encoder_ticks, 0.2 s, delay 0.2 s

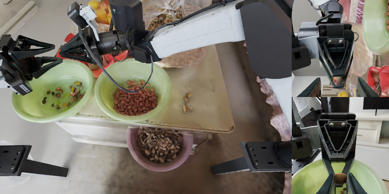R joints 57 139 101 34 -46 0, 240 185 177, -24 97 -4, 97 24 -4, 15. L joints -12 77 13 61 65 90, 228 216 177, 22 -97 -2, -4 1 -100, 40. Camera -68 -20 437, 53 -2 -85, -2 -100 1
2702,3626,3199,2435,1523,2043,15,1910,2921,2196,2746,2789,3070,40

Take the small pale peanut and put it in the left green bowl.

2704,3632,3205,2458,1524,2049,13,1897,2921,2212,2741,2766,3079,41
